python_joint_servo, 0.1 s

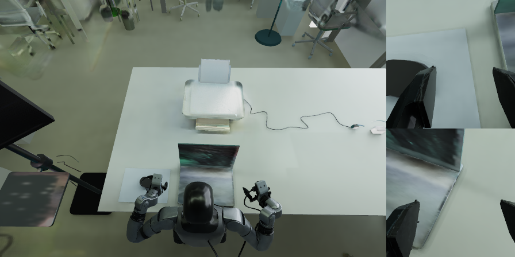R joints 21 -38 -70 -49 28 74 73, 167 -270 188, 73 35 -59, 40 -91 -5, 80. L joints 22 55 48 -51 -104 73 36, 196 220 116, 68 -9 -73, -13 -99 1, 56. Camera -92 21 1204, 51 2 -86, 3 -100 -1
right.servo_j([0.361, -0.669, -1.225, -0.853, 0.486, 1.300, 1.282])
right.gripper.move(0.080)
left.servo_j([0.391, 0.957, 0.830, -0.889, -1.819, 1.271, 0.633])
left.gripper.move(0.056)

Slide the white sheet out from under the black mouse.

left.servo_j([0.400, 1.053, 0.674, -0.888, -1.867, 1.108, 0.772])
left.gripper.move(0.054)
